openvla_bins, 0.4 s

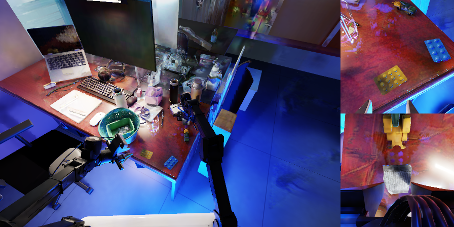R 101 37 1022, 1 31 95, -100 -2 1, 43. L -198 183 771, 68 -1 73, 58 61 -53, 31. Camera 839, 1 -65 -76

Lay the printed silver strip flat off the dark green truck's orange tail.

127 132 132 128 128 128 82 128 128 128 128 128 128 91
